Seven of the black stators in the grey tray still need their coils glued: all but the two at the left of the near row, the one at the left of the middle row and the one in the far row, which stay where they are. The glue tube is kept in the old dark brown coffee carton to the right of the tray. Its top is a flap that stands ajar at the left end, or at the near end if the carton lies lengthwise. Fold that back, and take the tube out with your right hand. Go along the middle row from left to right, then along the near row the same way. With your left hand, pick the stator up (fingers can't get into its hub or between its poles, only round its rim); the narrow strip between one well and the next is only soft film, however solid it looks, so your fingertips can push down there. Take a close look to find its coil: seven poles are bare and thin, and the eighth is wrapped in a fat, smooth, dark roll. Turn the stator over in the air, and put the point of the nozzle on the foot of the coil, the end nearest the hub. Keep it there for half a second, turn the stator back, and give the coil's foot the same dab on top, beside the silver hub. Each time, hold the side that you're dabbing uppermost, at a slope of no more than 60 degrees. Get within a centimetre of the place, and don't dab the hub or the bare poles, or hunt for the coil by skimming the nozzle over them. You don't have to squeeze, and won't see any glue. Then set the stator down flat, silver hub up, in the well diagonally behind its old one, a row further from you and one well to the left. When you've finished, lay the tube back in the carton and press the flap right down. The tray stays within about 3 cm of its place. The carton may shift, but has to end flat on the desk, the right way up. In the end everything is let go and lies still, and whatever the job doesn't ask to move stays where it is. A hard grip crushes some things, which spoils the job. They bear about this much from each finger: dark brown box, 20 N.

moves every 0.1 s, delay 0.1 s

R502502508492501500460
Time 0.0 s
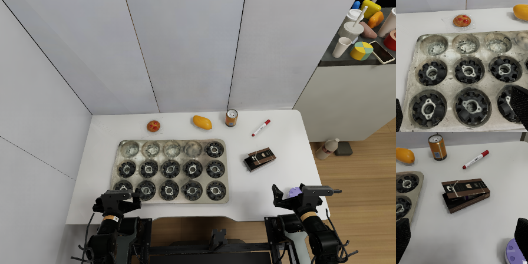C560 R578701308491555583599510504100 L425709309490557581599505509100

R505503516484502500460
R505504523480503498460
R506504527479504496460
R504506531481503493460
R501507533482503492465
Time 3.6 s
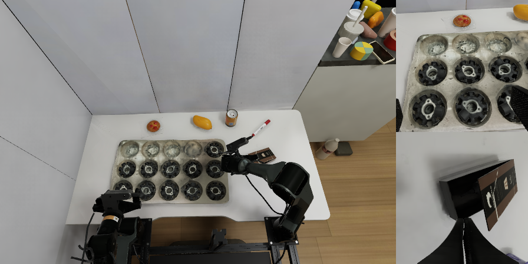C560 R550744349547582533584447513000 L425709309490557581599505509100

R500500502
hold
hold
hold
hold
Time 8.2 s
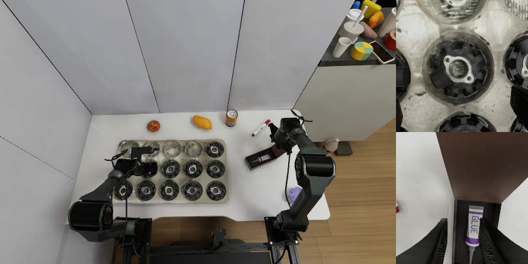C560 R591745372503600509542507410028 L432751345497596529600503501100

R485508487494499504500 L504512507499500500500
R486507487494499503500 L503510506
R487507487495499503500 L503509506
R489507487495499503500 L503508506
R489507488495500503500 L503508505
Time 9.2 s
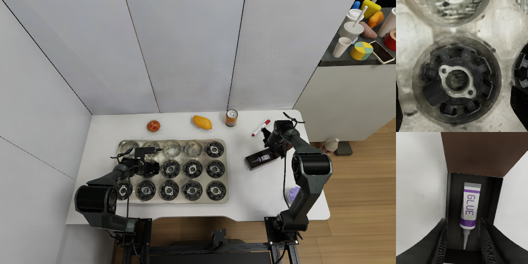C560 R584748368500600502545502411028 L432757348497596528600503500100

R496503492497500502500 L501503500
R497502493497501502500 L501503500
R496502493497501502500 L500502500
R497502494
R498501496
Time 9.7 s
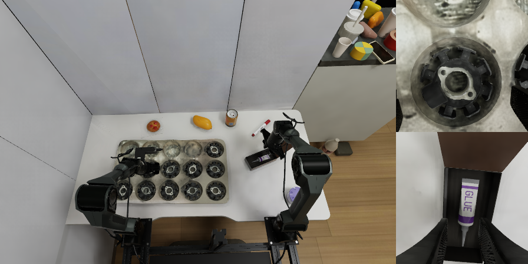C560 R583749367499600500544501410028 L433758348497596528600503500100

R499501498
hold
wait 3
R502511500500502500500
R503523499500504500500
R504531500501506500500
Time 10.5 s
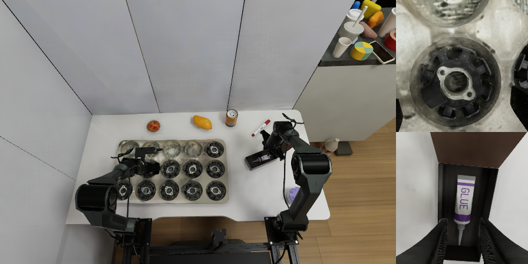C560 R583752365498600496545498411028 L433758348497596528600503500100

R505531503503507500500
R505521505503507500500
R505517506503505500500
R504515506503504500500
R503511505503504500500
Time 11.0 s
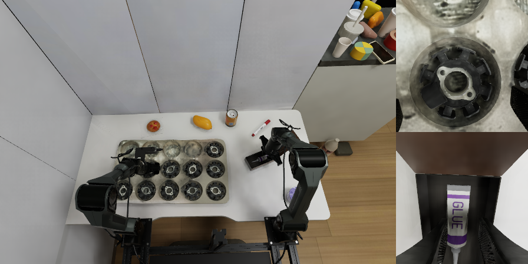C560 R584762364498600496540498408028 L433758348497596528600503500100

R503510505503503500500
R503509505502503500500
R503510504
R503510503
R503510503
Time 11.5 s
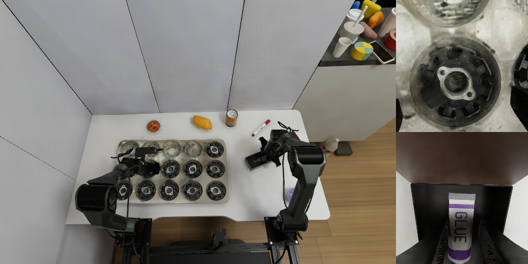C560 R584766364498600497539498408029 L433758348497596528600503500100

R503510503
R503508502
R503505502
R503505502
R503504501
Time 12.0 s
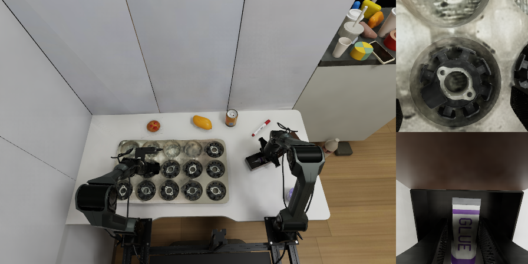C560 R584768365498600498539499408028 L433758348497596528600503500100

R503504501
R503504501
R503504501
R503504501501502500481
R503504501501502500481
R502503503502501500487
R502503503502501499487
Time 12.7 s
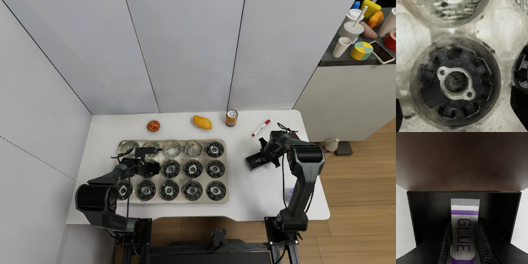C560 R584768364497600497538499408023 L433758348497596528600503500100

R502503503502501499487
R500500500500500500490
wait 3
R501483502501501499490
R502465504503501499490
R503449510508501498490
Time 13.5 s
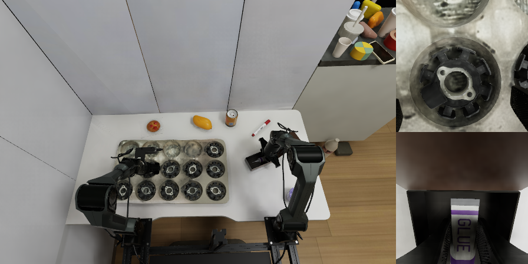C560 R584766364497600497538499407023 L433758348497596528600503500100

R505439517513500497490
R506435524519499495490
R506434527522499494490
R505432526524499494490
R505430525526499494490
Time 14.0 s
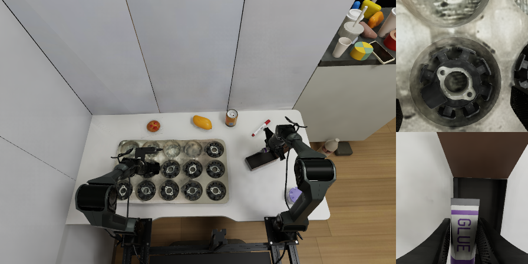C560 R585742370502598519538517409023 L433758348497596528600503500100

R504428521526498494490
R504427519527498495490
R503437514523499496490
R502448510520499496490
R502467507513499497490
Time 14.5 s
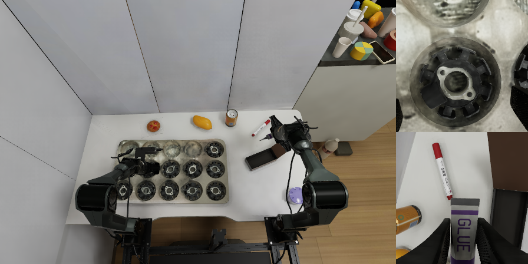C560 R586717375506588547540541418023 L433758348497596528600503500100

R501480505508499498490
R501487505505499498490
R501489504504499499490
R501489504504499499490
R500489504504499499490
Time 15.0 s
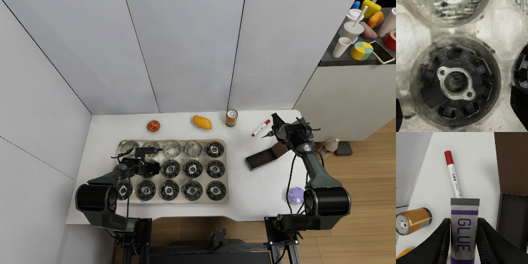C560 R586715375506586550540544419023 L433758348497596528600503500100

R500491504504499499490
R500493504503499499490
R501495503
R500497502
R500497502
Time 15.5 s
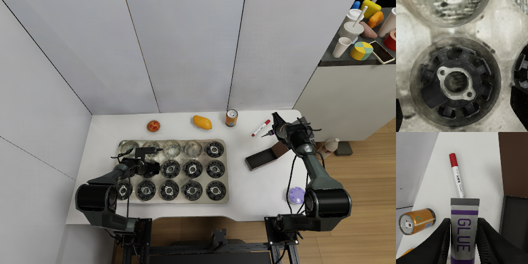C560 R586713376507585552541545421023 L433758348497596528600503500100

R500498501
hold
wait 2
L500509504
L500517508
L500520509
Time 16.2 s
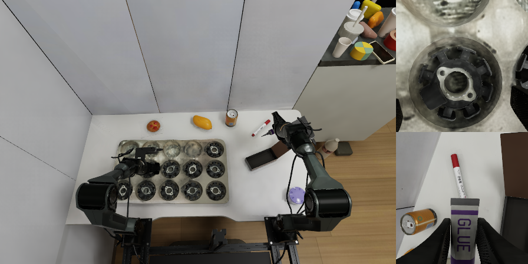C560 R586712376507585553541546421023 L433760348497596527600503500100

L500518509500500501500
L500516508
L500515508
L500509507501500500469
L500504504501499500469
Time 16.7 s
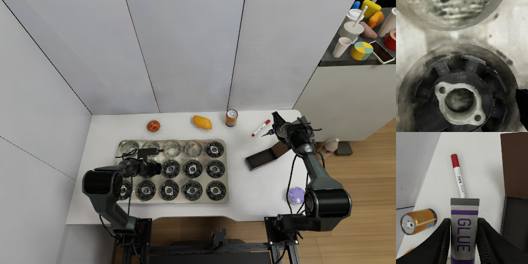C560 R586712376507585553541546421023 L433767351497596527600504499087

L500502502500499500483
L500501501500499500487
L500501501500500500487
L500501501500500500487
R503486514508500499490 L501482503
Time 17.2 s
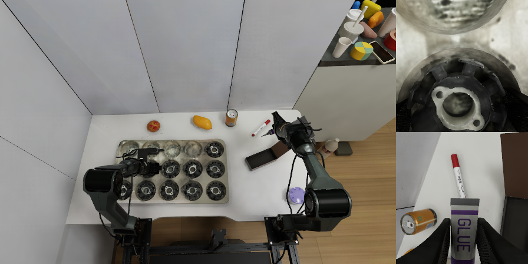C560 R586712376507585553541546421023 L433767351497596527600503500083

R506471528516501497490 L501463505502501500490
R508457538523500496490 L505447512507505499490
R508452540525500497490 L510438521514509497490
R506449537525499497490 L514436527519512497490
R506447535525499498490 L515436528522514497490
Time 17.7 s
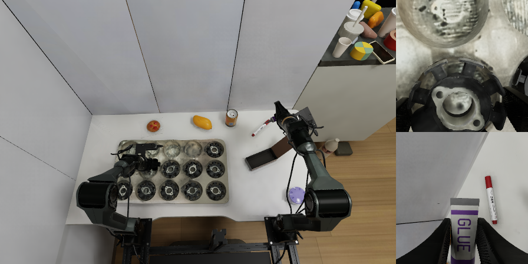C560 R588697389509566574545564438023 L434751355500594535600502494083

R504446531525499498490 L514436527523514498490
R502444529525498498490 L514435526523514499490
R499444525524497498490 L513434528524512500490
R498442522524495498490 L513433529525512501490
R495442518524494499490 L514434534526511502490
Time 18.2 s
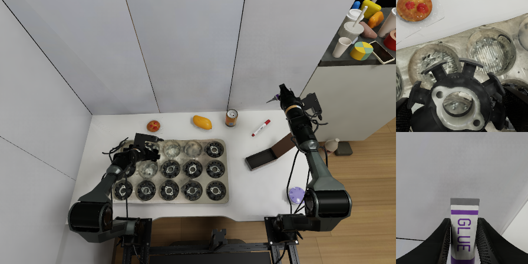C560 R587673400507536593550580466023 L440730364509581557597505477083

R493442516523494498490 L515432539528510503490
R490443512523493498490 L517436543527508504490
R489443509523492498490 L519440545526506503490
R486445505522491498490 L523441548526505503490
R485446502522490497490 L527442550527506504490
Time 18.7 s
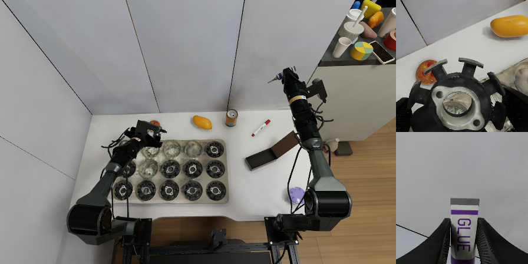C560 R582646403495500600554584503023 L447710382514561578593520469083

R482448498521489496490 L532439549528506503490
R480449495520488496490 L534436547529506502490
R477452490519487496490 L538433543529506500490
R476454488519486496490 L541431539529507500490
R474458484518485496490 L544430533530507500490
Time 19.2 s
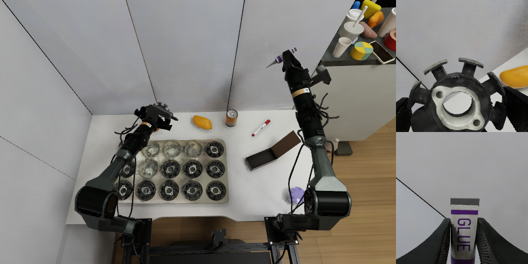C560 R574626399479474594556576534023 L460696398519538590589531468083

R473459481517484495490 L546429528530507499490
R475468482514485495490 L542433521528506498490
R478476483511487495490 L537437514526506497490
R481481485509488496490 L534440510524505497490
R483485486508489496490 L534441505523505496490
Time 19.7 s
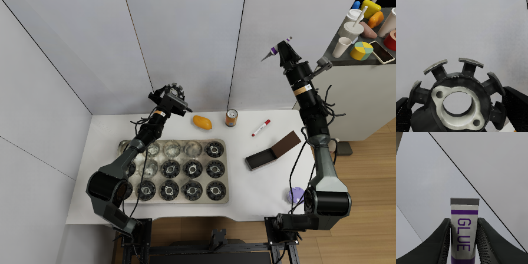C560 R563611390458457580552560560023 L477680409528513595586541469083

R483487486508489496490 L535441502523506495490
R484489486507490496490 L534441500523506495490
R484491486506489496490 L534441496523506494490
R484493485505489495490 L535441493523506493490
R485494485505490495490 L534442490523506493490
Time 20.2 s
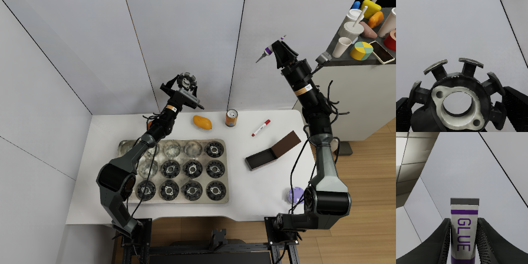C560 R555604382443451566546548575023 L491669411536492593585545472083

R492498492502493497490 L533443487523506493490
R498501500500497500490 L533443484523506492490
R502503505 L522451485518504493490
R504504507 L521452483517504493490
R504505507 L523450481519505493490
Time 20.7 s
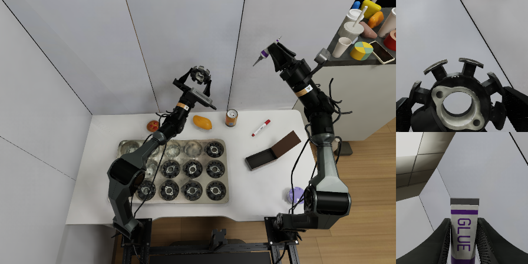C560 R552602378437451561543543579023 L504660410542474587585546474083

R504504507 L527448477521506492490
R503504506 L529447472522507491490
R503502504 L528448469521507490490
R503501502 L527449467521507490490
R502500501 L525450465521507489490
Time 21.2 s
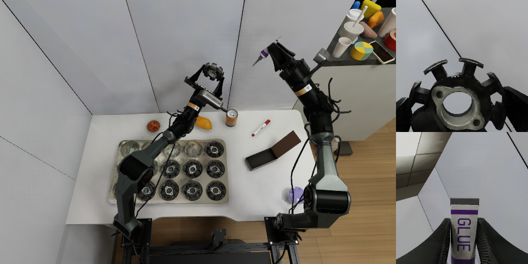C560 R553603380438451561543544579023 L518651404547455576585546475083

L524451463521507489490
L522454461520507489490
L520456459520507488490
L511461467515505490490
L508464468514505491490
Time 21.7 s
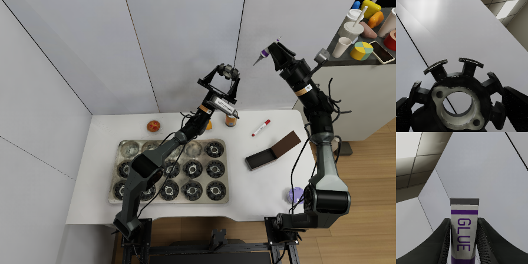C560 R553603380438451561543545579023 L530644394549437561587543475083

L506465470514504491490
L505466470514504491490
L503468472511504492490
L501469474510503493490
L499470476509503493490
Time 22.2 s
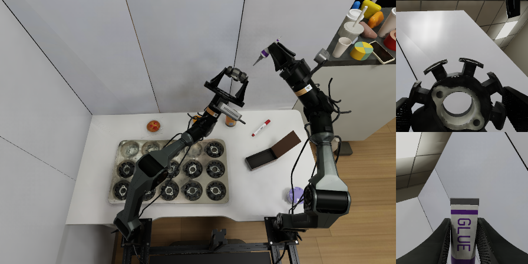C560 R553603380438451562543545578023 L535641388549430552587542475083

L498471477509503492490
L497472478509503493490
L496473479508502493490
L496473479508502493490
L497472478508502493490
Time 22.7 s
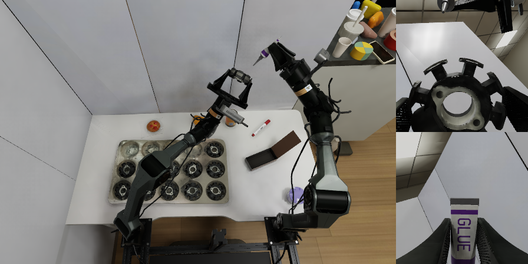C560 R553603380438451562543545578023 L537640385548426547588541475083

L496473480507502493490
L494474482506502494490
L493475485506501495490
L492475486506501495490
L492475487505501495490
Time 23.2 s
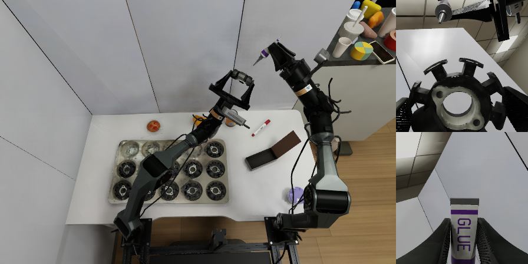C560 R553603380438451562543545578023 L538639383548425545588541474083

L491476487505501495490
L492479488504500495490
L494483491503500496490
L496488494
L497495498
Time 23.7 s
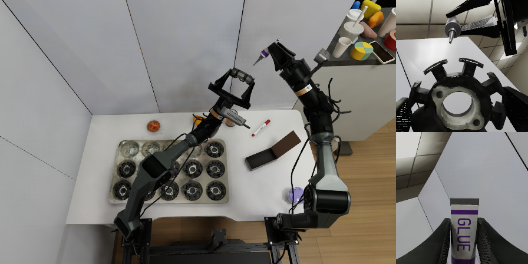C560 R553603380438451562543545578023 L537633379545421541589538475083

hold
L500502502
L500503503
L501503502
L501502502
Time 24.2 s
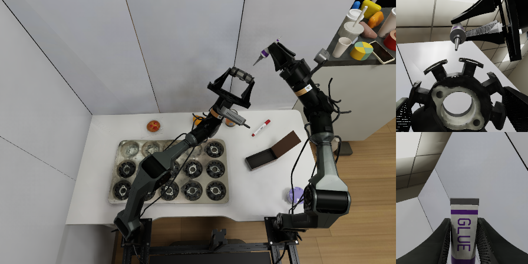C560 R553603380438451562543545578023 L536632379544420541590537476083

L501502502
L501502501
L501502501
L501502501
L501502501
L501502501
L501502501
L501502501
L501502501
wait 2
R496504507
R492508515
R489511521
R489512523
R488511520
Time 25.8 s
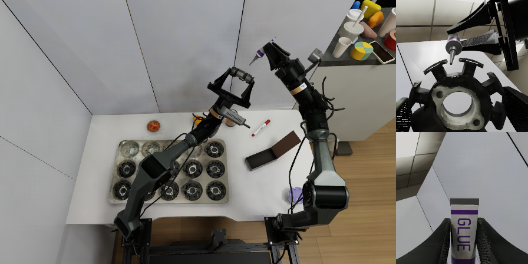C560 R550608386438452562542547578023 L536633379544420541590537476083

R488509516
R491505511
R492504505
R493504500
R494505498
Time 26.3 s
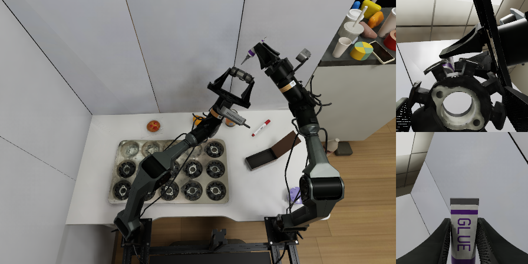C560 R546612390438452562543546578023 L536633379544420541590537476083

R495505498
R495503496
R496501493
R496500491
R496500491
